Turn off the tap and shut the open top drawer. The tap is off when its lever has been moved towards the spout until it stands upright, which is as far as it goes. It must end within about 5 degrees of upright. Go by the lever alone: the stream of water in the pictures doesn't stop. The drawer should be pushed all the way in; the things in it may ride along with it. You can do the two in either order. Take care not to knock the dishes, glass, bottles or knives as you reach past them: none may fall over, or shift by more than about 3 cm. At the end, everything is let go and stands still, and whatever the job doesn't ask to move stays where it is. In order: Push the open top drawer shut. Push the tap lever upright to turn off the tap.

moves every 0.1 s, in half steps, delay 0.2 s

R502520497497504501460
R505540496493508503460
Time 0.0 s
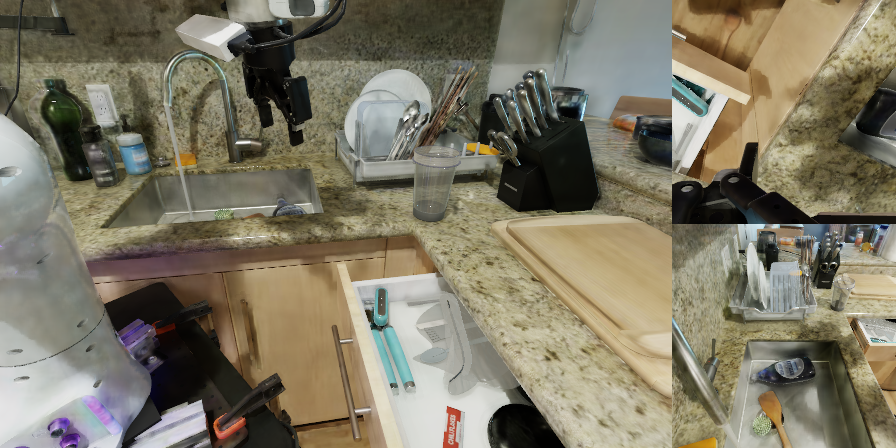C528 R476539392503597522436485576089e392453293

R509568494489514502460
R514588493486518503460
R518598490484520502460
R522602488482520502460
R525602487480522501460
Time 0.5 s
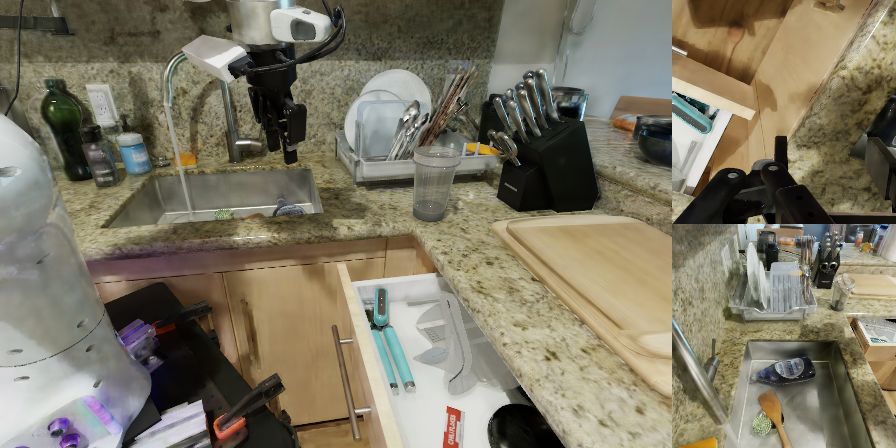C528 R476549391501598518442486580045e395450298

R525602487480522501465
R523578491486518500476
R521580490487516499486
R521582490488518500500
R522592488487520499500
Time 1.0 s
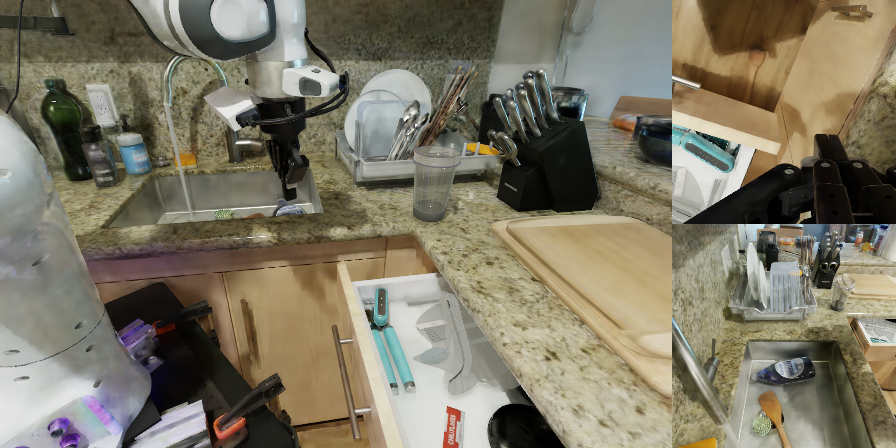C528 R478566390500600508451493587000e404446310

R518576490488516500500
R518580490491516499500
R520584491493516500500
R521592490494518498500
R517576492494514498500
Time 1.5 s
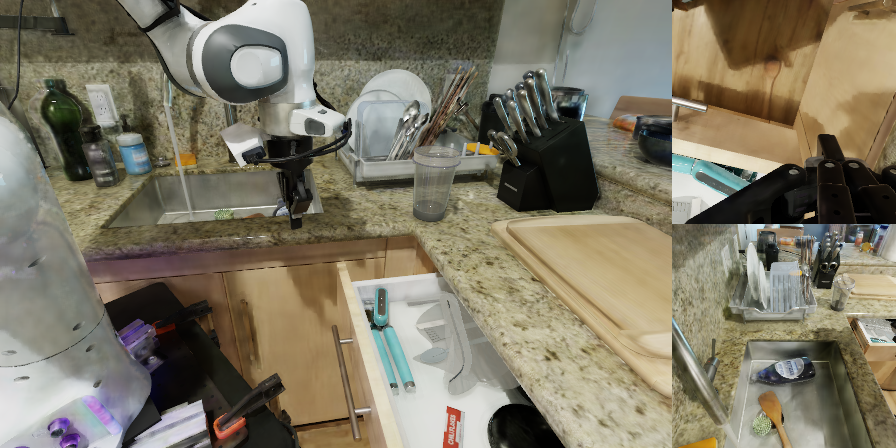C528 R480581388500600503460498592000e414444321

R515580491496514500500
R516584494497514498500
R519592493497516498500
R514578493498512499500
R514582493498514499500
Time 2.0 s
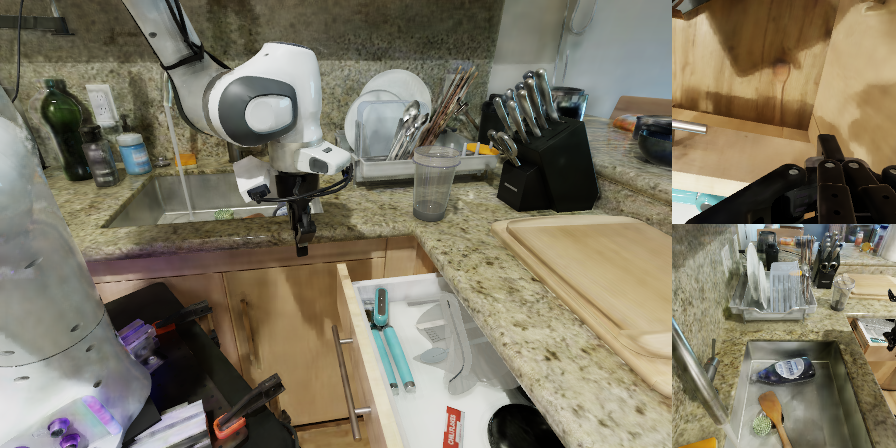C528 R482595386500600500468500595000e426445332

R518586495500514500500
R519594496500516500500
R518578498500512500500
R527582498501514498500
R536586499503514495500
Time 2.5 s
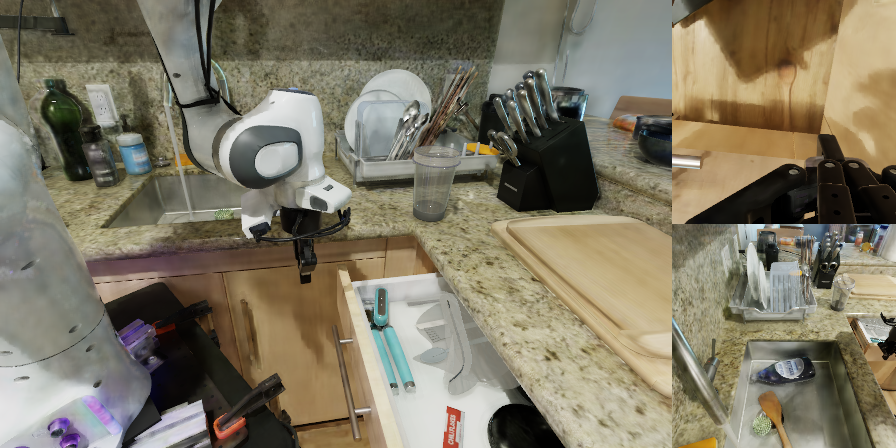C528 R483610385500600500476500597000e439450342

R539584499504516493500
R544576502507514490500
R551566506511510486500
R557548511514508483500
R560534510515506481500
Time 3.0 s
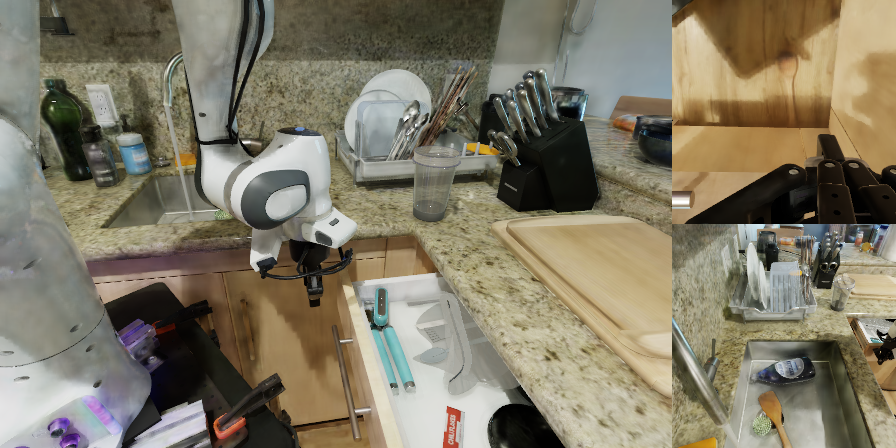C528 R489623384505600504484497599000e452458351

R560522510514504478500
R560514510514502478500
R573510512511502479500
R588508514508504477500
R584504514505502482500
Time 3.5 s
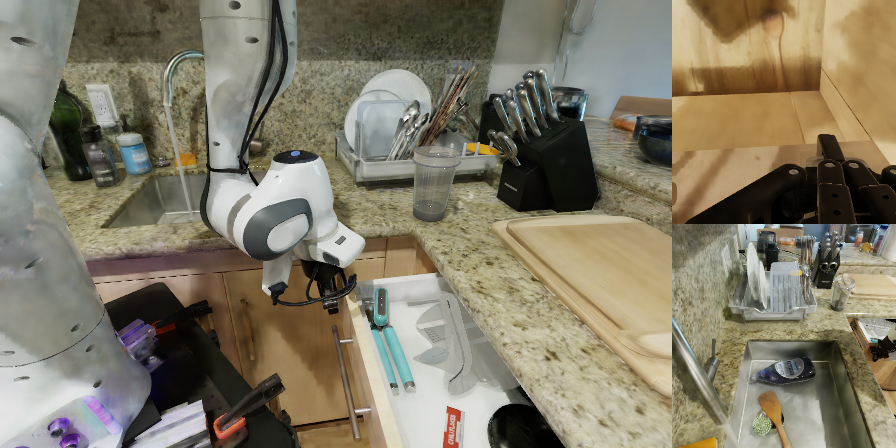C528 R498628385517598513486490598000e459466357

R603502517502504478500
R614500519504504476500
R621500519502504475500
R627500520501502472500
R630500520500502471500
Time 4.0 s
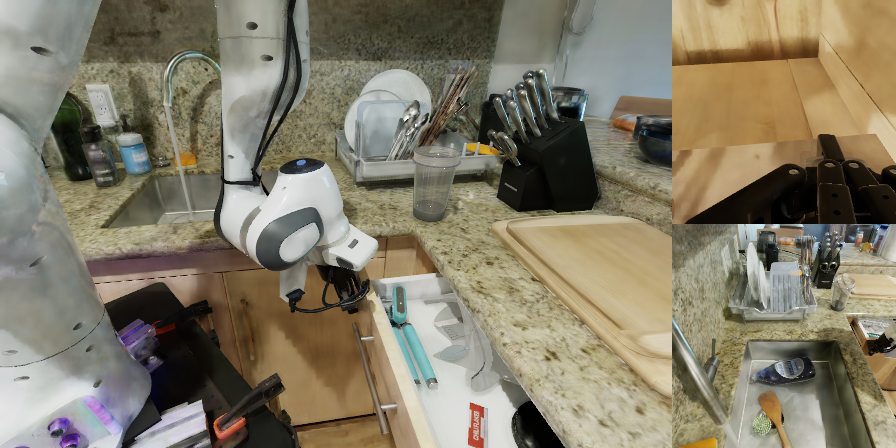C528 R510628387527595515487488599000e462471362

R628500519500500471500
R630500520500500471500
R631500518500498471500
R628500519498498473500
R622500517498498473500
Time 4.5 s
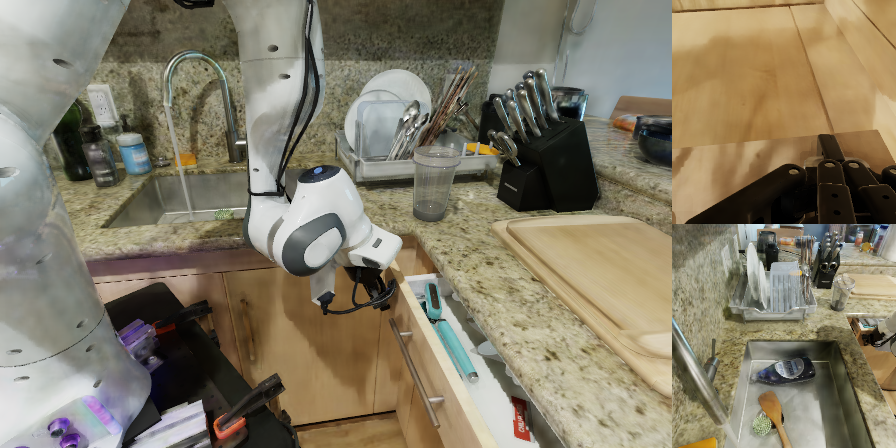C528 R528629390540591515488490599000e464478367

R610500514496498476500
R594500513497498479500
R580500509496498483500
R568498508497498486500
R561498506498498489500
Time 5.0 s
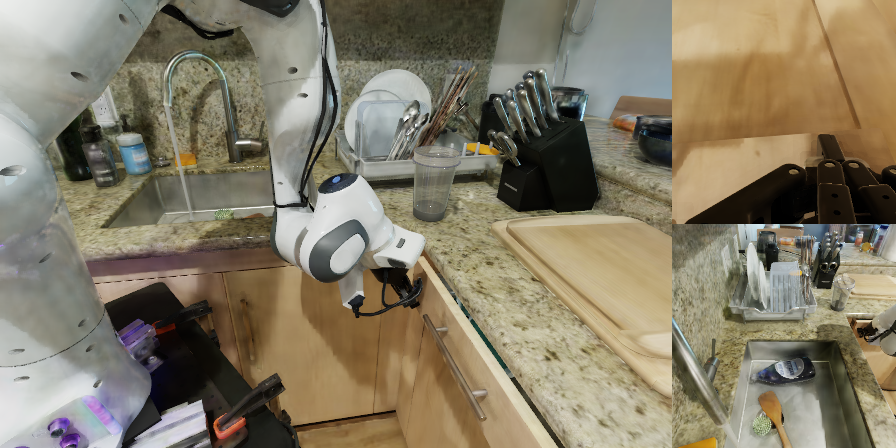C528 R543629392549586514487491599000e467484371

R549496505497498491500
R543496504497498491500
R541496503497498491500
R541496503495498492500
R543496504497498493500
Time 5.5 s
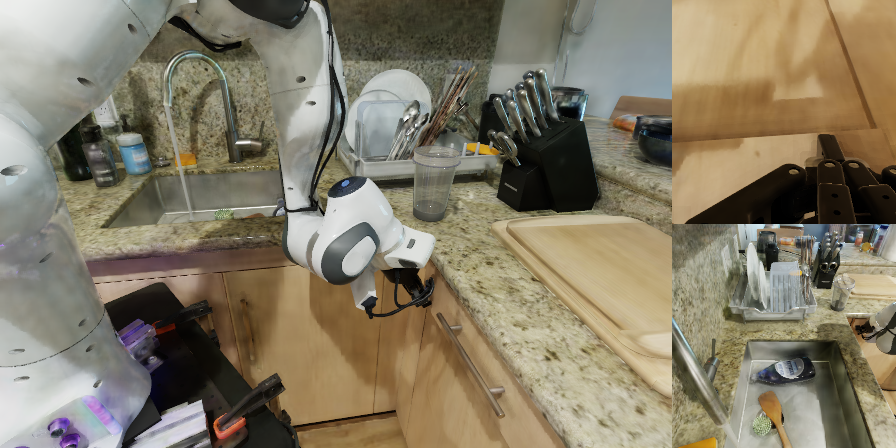C528 R549629393552584514486492599000e468487372

R543496504497498493500
R537496502497498493500
R532496502496498495500
R526496500
R523496501
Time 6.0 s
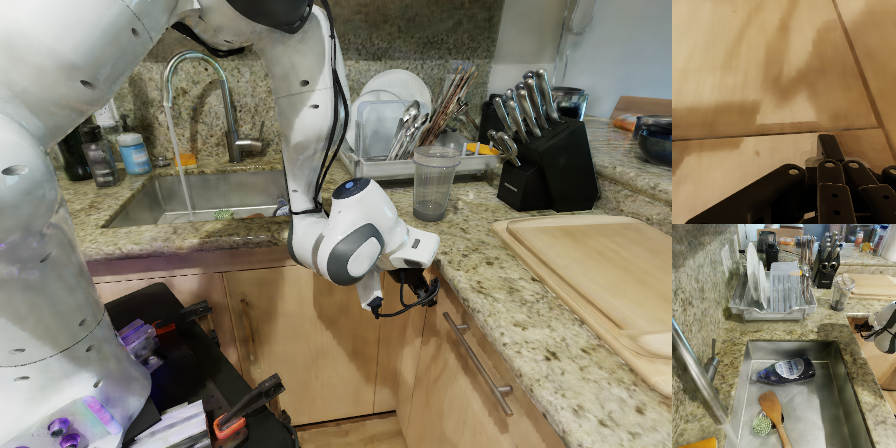C528 R552629394553584514486493599000e468489373

R522496500
R522496500
R520496499
R516496498
R511496498
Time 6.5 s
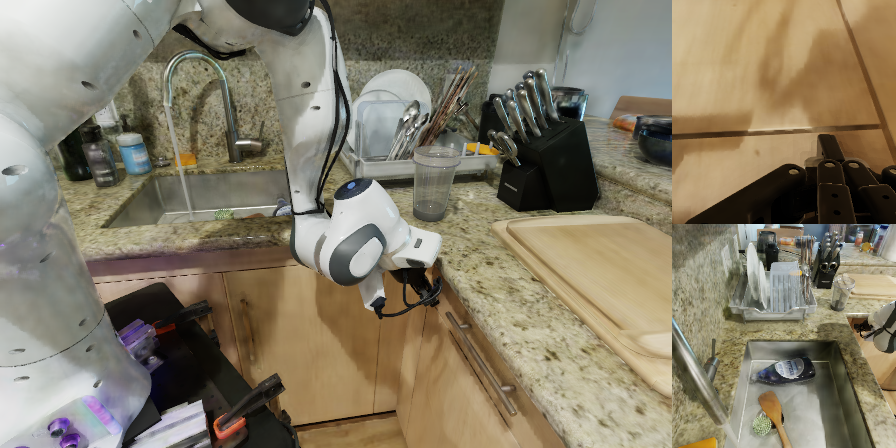C528 R553630394554583514485494599000e469489373

R511496498
R511496498
R511496498
R511496498
R511496498
R511496498
R511496498
R511496498
R511496498
R492494495502502501500
R471492493503502507500
R443486489503500514500
R413480484506500520500
R390476482505500525500
R367442481502498537500
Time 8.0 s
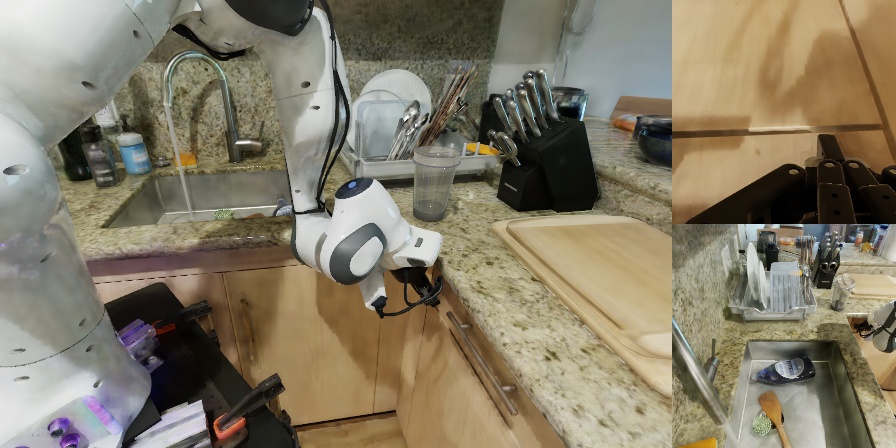C528 R552629393553584513485494599000e468487372

R355410481501496546500
R378412486501496539500
R391378484499496538500
R396362480496496540500
R408390484497494531500
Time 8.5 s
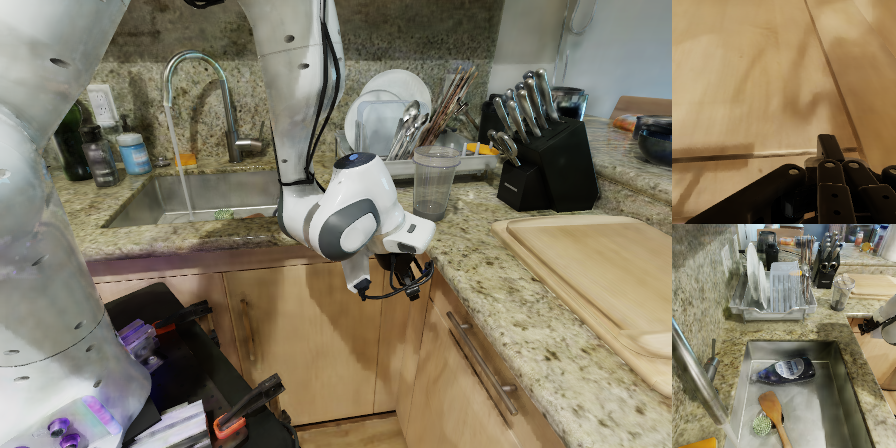C528 R539620392536592513486492599000e463472360

R412374486494488527500
R408368484490484527500
R402356494488476523500
R405342503488468518500
R420382498492476512500
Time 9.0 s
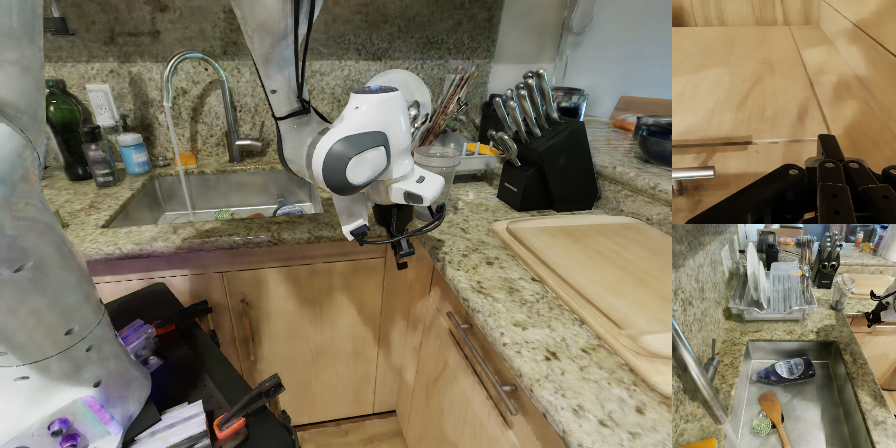C528 R530599392518598510483493598000e451455344

R420390510493470507500
R416396520492466505500
R406398542493458503500
R401392565497454501500
R407410571498456499500
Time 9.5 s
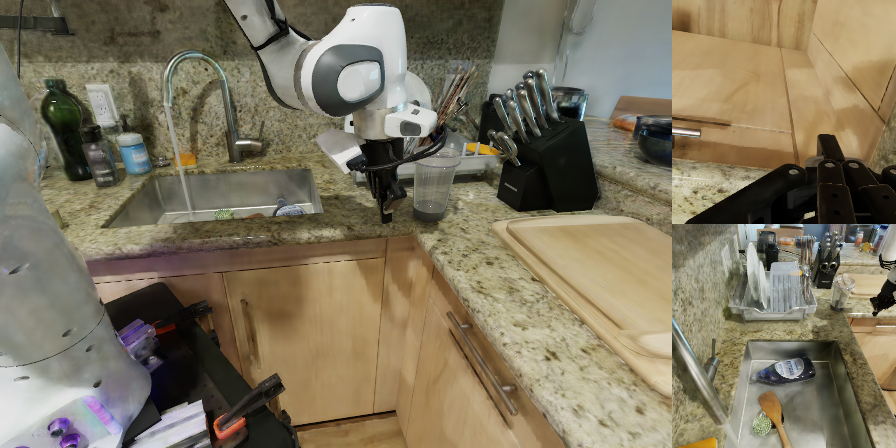C528 R521576399512599509464496593000e434447335

R413430568499460497500
R423450560499464497500
R442472539499474497500
R445482541499476497500
R444484547502476497500
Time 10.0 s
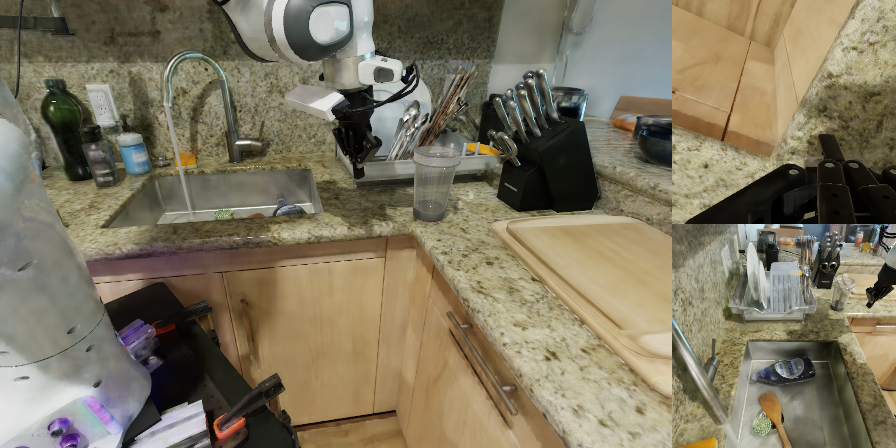C528 R508561414512598514442495581000e425445331

R438484560503472495500
R446486546502478497500
R448488552503478495500
R448488555504478493500
R443488566507476493500
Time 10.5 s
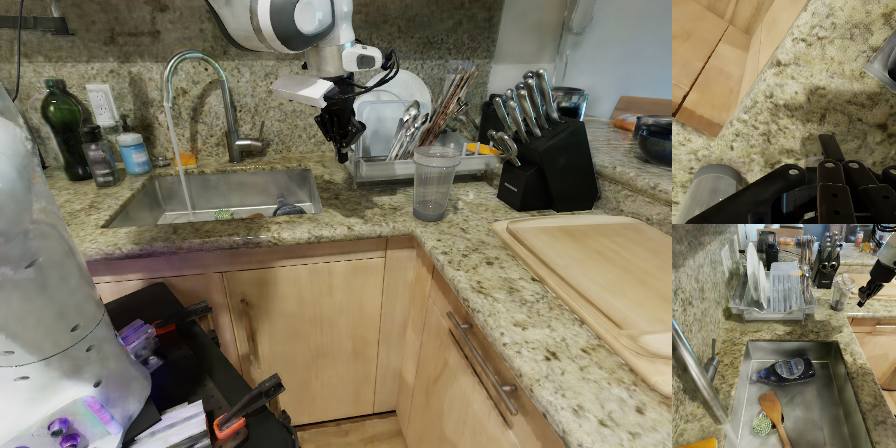C528 R501557426511598518431494572000e423445332

R454494553506480494500
R453496558506480494500
R455496562507478493500
R451496573507476493500
R457502560506482494500
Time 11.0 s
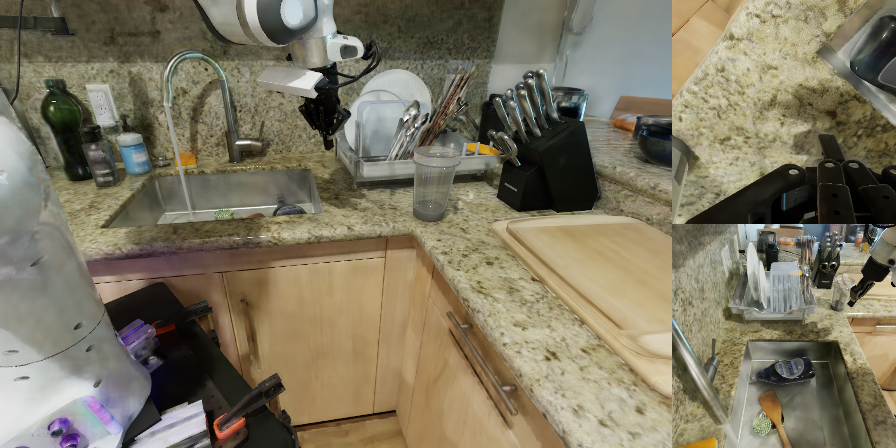C528 R493553437512596524422494562000e422445333

R454502563506482494500
R455500566506480494500
R451498576509478494500
R458502561506482494500
R456502564508482495500
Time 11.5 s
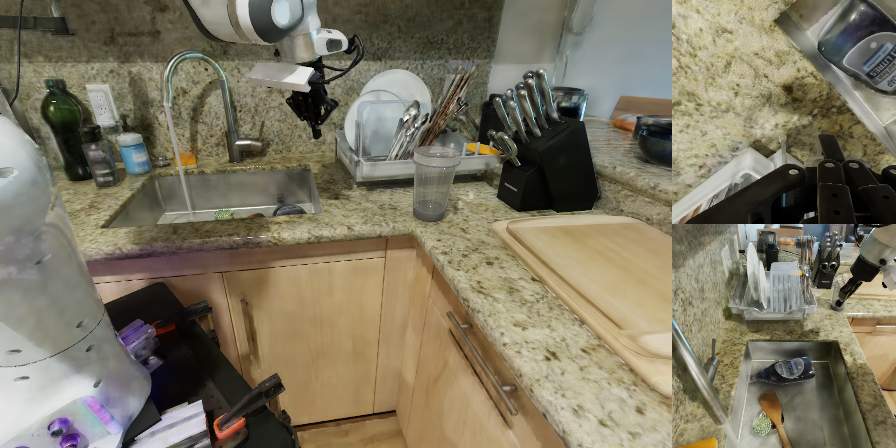C528 R486550451512595530414494551000e423445336

R456500569508482495500
R452498578509480494500
R457500563506484494500
R456500564506482494500
R456500569507482493500
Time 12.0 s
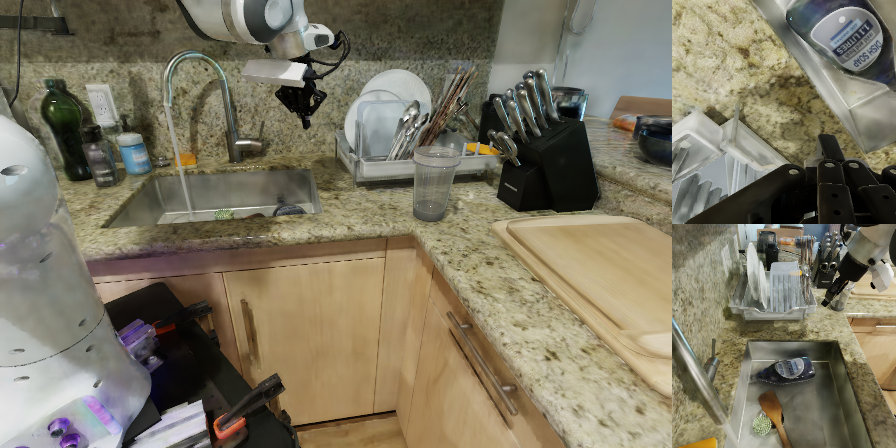C528 R479547464510592537409494542000e425446340

R452496578509480494500
R460502562506484494500
R459502567507484493500
R460500569507482493500
R453498579508480491500
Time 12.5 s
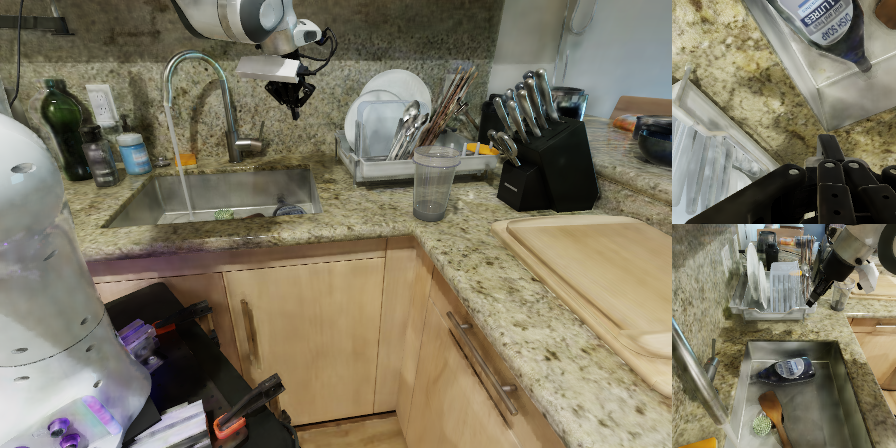C528 R471544476508590542406493532000e427448345

R459500564507484493500
R457500567507484493500
R456500572509484494500
R451496580510482492500
R458500566507486493500
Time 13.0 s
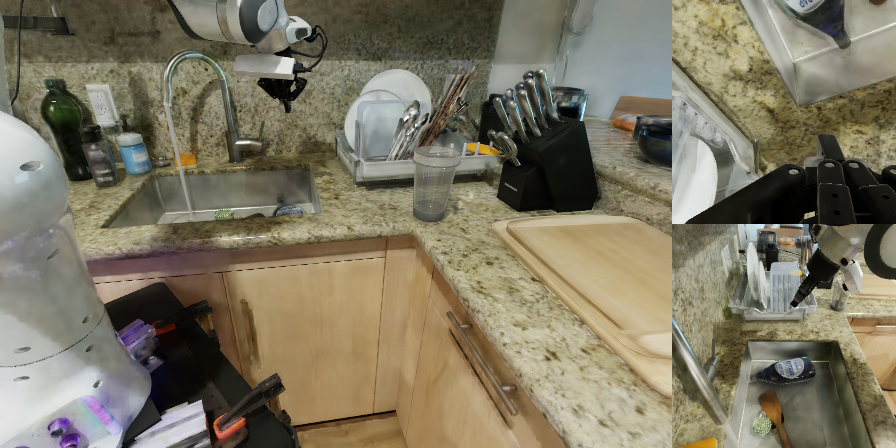C528 R465541489507588548403495523000e429450351

R456500569507486493500
R454498575509486494500
R449494583510484495500
R456498569509488497500
R456500569508488495500
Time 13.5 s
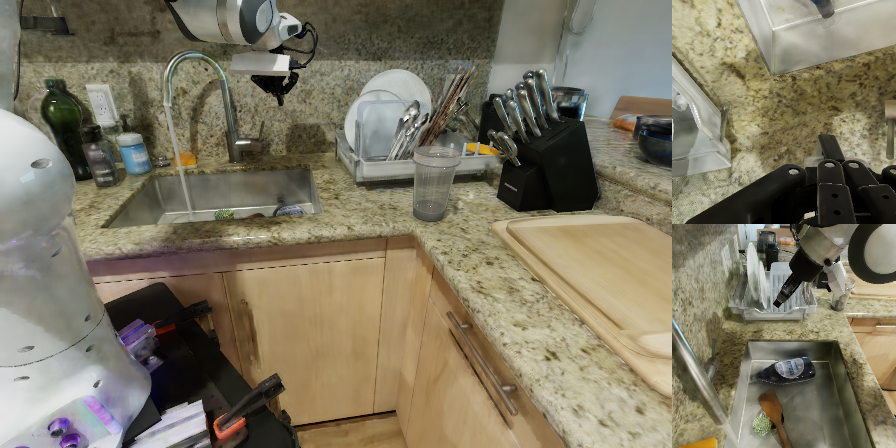C528 R458538502505585553401497514000e431453357

R460500565508488495500
R459498564508488495500
R462500559508490495500
R466502549508490495500
R474504533505494496500
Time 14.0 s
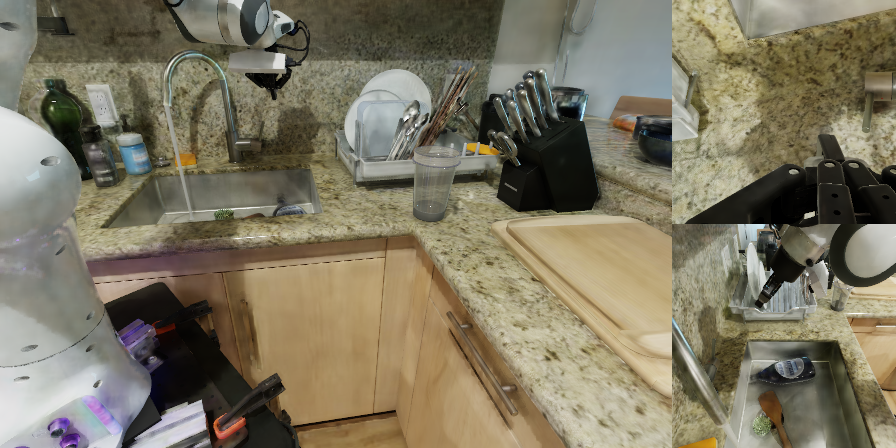C528 R452536513502582557400498508000e432457363

R475506527505494496500
R479504522505494496500
R477504521505496496500
R477504521502496497500
R475506520502496497500
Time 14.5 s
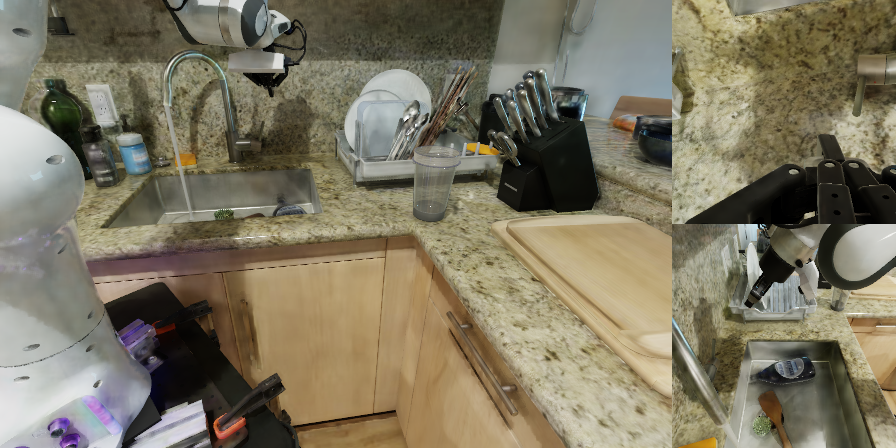C528 R450535518502581559400498505000e433460367

R477506521502496497500
R480508516
R484508511
R485510505
R487510501
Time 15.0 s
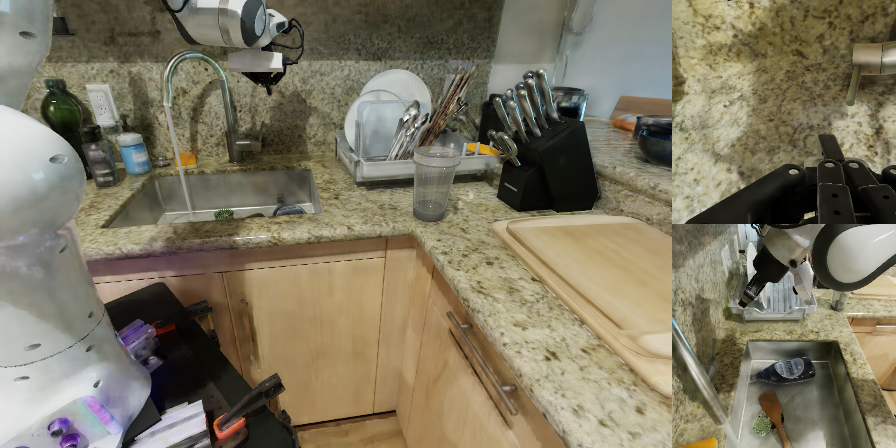C528 R448535521501580560400499503000e433461369

R487510499
R488510497
R489508498
R492506497
R495504497
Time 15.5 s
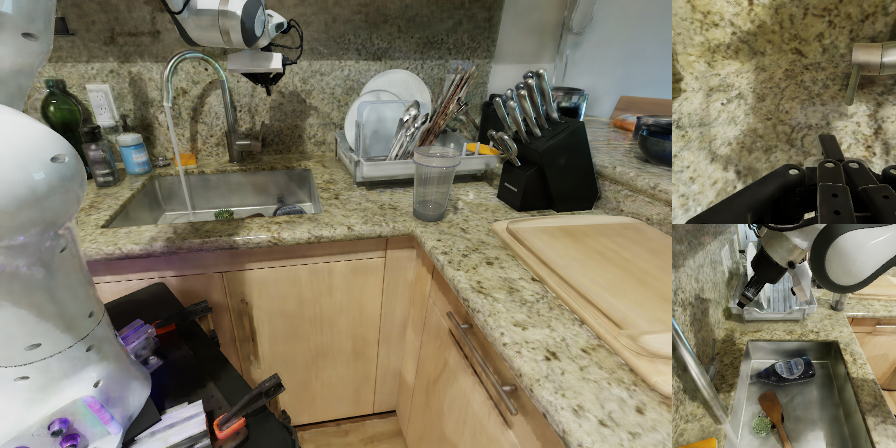C528 R447535522501580560400500502000e433461369

R498502496
hold
hold
R498500496
hold
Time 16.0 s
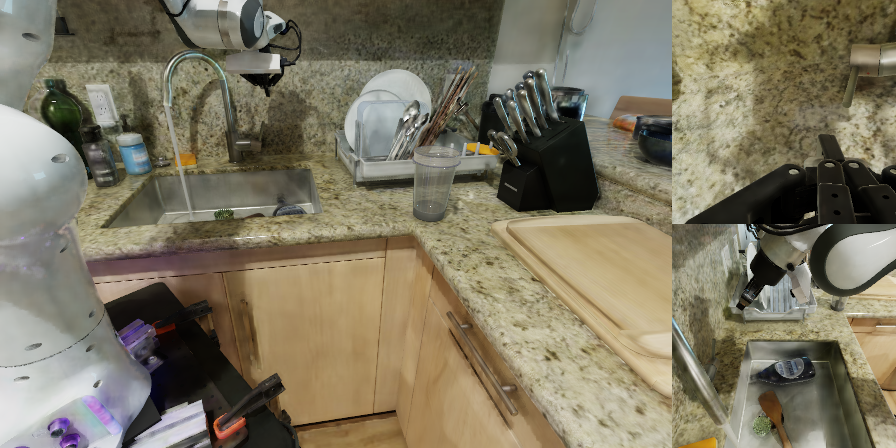C528 R446536522502580560400500503000e433462370

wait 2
R502498497
R502498497
R502498497
R501514510
R499530523
R499552542
R496570562502498501500
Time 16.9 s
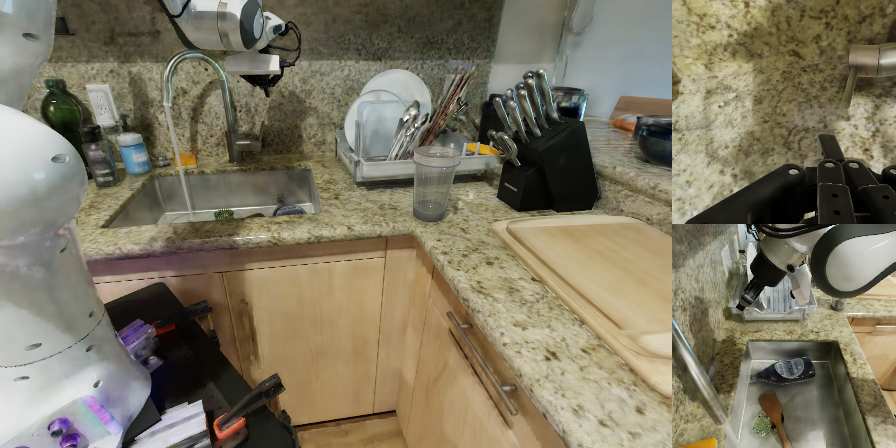C528 R446537522502580560400500503000e434463371

R495580578
R497584589
R500584595
R499582597
R499578597
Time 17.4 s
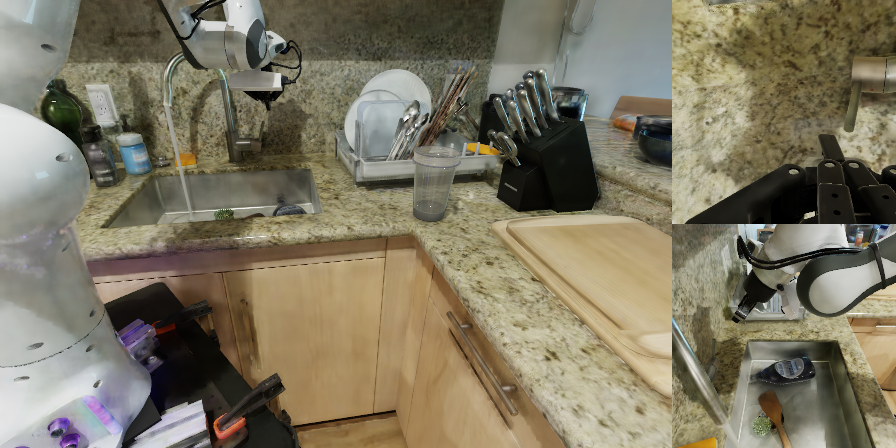C528 R445550529500580560400499502000e435470378

R498576596504500498500
R499554575
R488540566
R479526558
R469508552
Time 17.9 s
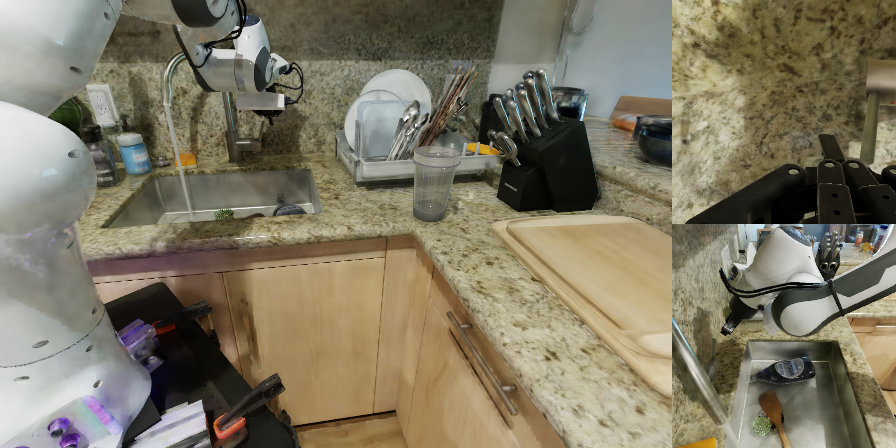C528 R443562540499580560400498501000e435482388

R465498544
R471498534
R475498527
R474502526
R470506524
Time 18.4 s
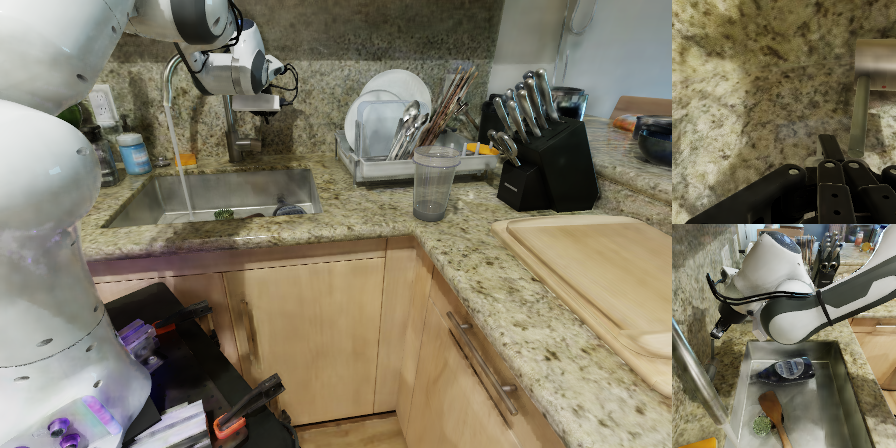C528 R439560545500579562400498502000e433487392

R474508521
R473510520
R473512520
R470514521
R470514521
